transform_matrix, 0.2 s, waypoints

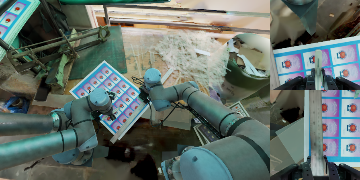R 345 -52 46, -1 -1 -100, 60 80 -1, 31. L 223 175 59, 0 -1 -100, 74 68 0, 16. Camera 17 9 965, 38 2 -92, 8 -100 1
right matrix: -0.801 0.599 -0.008 0.345 0.599 0.801 -0.006 -0.052 0.003 -0.010 -1.000 0.046; gripper: 0.031
left matrix: -0.677 0.736 0.000 0.223 0.736 0.677 -0.007 0.175 -0.005 -0.005 -1.000 0.059; gripper: 0.016

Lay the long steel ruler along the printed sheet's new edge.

right matrix: -0.849 0.529 -0.001 0.382 0.529 0.849 -0.004 -0.108 -0.001 -0.004 -1.000 0.072; gripper: 0.000
left matrix: -0.674 0.736 0.069 0.304 0.732 0.677 -0.078 0.177 -0.104 -0.002 -0.995 0.057; gripper: 0.000
